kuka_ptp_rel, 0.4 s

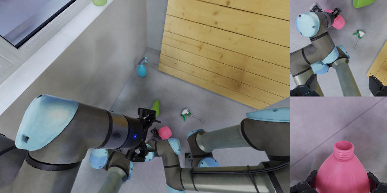R joints 13 -77 -141 -73 72 -195, 166 -51 68, 39 -26 -88, 81 55 19, 81. L joints -104 -50 -90 -117 59 87, 109 2 549, 9 -55 -83, 96 -17 22, 87. Camera 59 15 965, 41 7 -91, 9 -99 -4

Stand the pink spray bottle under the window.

R: PTP_REL {A1 -10.01, A2 1.78, A3 -3.81, A4 17.23, A5 -11.28, A6 19.40}
R: GRIP(41.8)
L: GRIP(87.2)
